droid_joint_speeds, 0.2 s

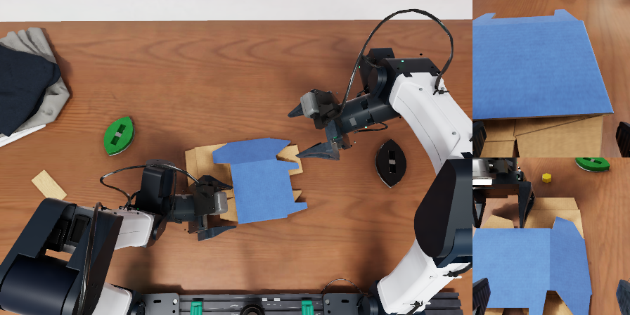R joints 3 112 86 -72 -57 -98, 339 -95 168, -10 84 -54, 99 11 0, 87. L joints -16 98 19 26 57 50, 217 46 38, 10 -90 -43, -99 -10 -3, 86. Camera 61 32 795, 34 0 -94, 0 -100 0

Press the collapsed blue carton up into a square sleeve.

[0.00, 0.00, 0.00, 0.00, 0.00, 0.00, 0.10, -0.13, 0.26, 0.00, 0.42, -0.06, -0.17, 0.10]
